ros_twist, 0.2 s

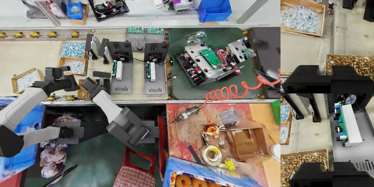R 286 2 118, 61 2 -79, -10 -99 -10, 3. L 293 199 113, 42 -11 -90, 4 -99 14, 2. Camera 82 -227 853, 23 0 -97, -1 -100 0

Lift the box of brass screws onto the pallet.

right_twist: {linear: {x: 0.003, y: -0.001, z: 0.000}, angular: {x: 0.00, y: 0.00, z: 0.00}}
right_gripper: {position: 0.000}
left_twist: {linear: {x: 0.000, y: 0.000, z: 0.000}, angular: {x: 0.00, y: 0.00, z: 0.00}}
left_gripper: {position: 0.000}
